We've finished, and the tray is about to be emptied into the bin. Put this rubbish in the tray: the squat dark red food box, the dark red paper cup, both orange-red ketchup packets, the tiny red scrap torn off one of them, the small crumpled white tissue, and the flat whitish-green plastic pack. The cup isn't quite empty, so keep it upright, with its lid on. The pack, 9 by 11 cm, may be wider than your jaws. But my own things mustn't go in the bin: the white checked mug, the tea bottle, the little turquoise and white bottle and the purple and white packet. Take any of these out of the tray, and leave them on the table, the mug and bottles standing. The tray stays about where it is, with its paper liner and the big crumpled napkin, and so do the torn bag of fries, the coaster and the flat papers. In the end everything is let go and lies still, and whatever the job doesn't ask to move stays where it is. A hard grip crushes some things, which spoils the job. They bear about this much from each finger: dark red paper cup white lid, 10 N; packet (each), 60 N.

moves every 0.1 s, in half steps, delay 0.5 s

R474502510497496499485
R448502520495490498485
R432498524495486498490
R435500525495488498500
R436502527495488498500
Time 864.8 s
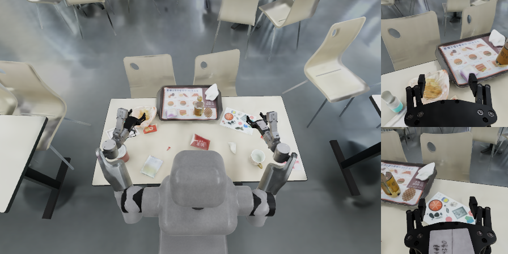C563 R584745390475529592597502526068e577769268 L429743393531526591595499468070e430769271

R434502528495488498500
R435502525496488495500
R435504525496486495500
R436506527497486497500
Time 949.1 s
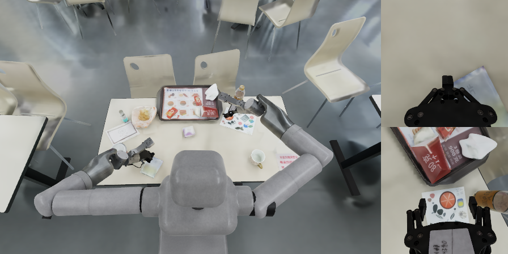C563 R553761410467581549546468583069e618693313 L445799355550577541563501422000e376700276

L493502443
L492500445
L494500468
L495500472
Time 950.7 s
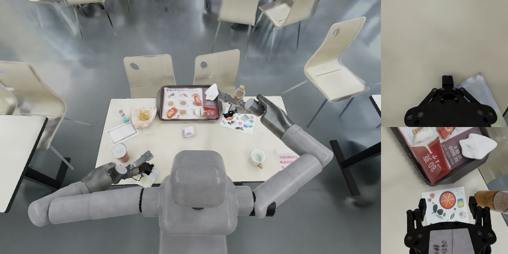C563 R553761410467581549546468583069e618693313 L444802337550577540563500422000e376695265

hold
hold
hold
L502464499502500499540
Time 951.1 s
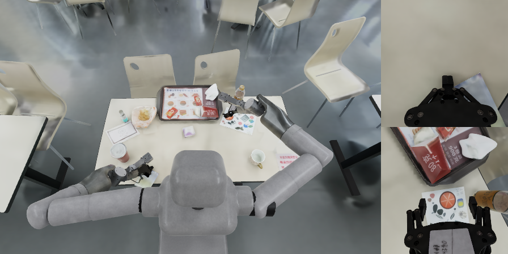C563 R553761410467581549546468583069e618693313 L443802334550577540563500422000e377693263

L502430499502500499540
L509440490517502493531
L520468473531504486511
L522498451530502484500
L521508449531500486500
L522514446530500488500
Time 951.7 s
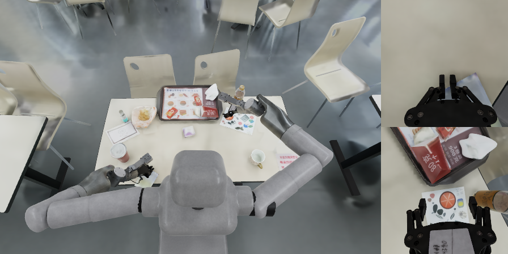C563 R553761410467581549546468583069e618693313 L444793334551575542562502421033e378690259

L525516447530502488500e484534562
L523516448531502492500e481550578
L522520446531502497500
L522522446530502501500
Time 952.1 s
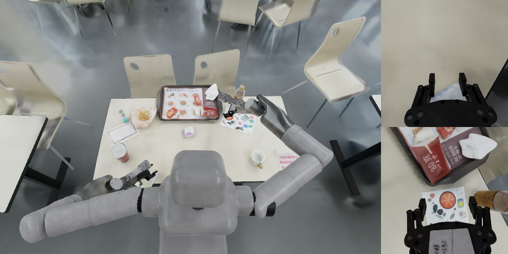C563 R553761410467581549546468583069e618693313 L449790327559555559561517423039e378689258

L519520450532502505500
L514520454532502511500
L513520456530502516500
L508520460528500521500e513564506
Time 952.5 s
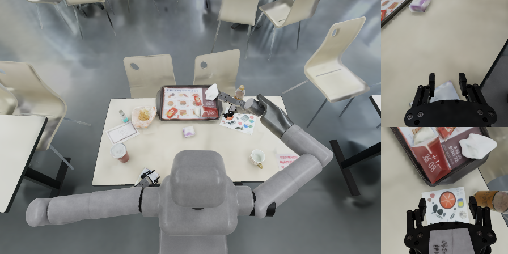C563 R553761410467581549546468583069e618693313 L452792318560535571562535430039e376699270

L504520462527500524500e512554482
L497518465525496525500
L497516469525496525500
L486514469524496527500
